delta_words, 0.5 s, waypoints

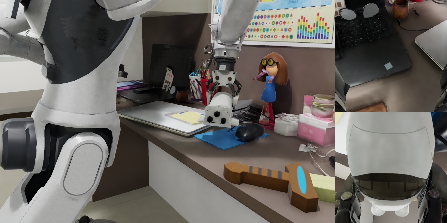R 168 238 903, -8 98 -16, 96 4 -27, 74. L -185 196 1331, 93 28 25, 26 1 -97, 120. Camera 337, 0 27 96, 100 0 0

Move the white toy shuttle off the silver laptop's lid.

R right 98 down 15 near 122 ccw 8 close 41
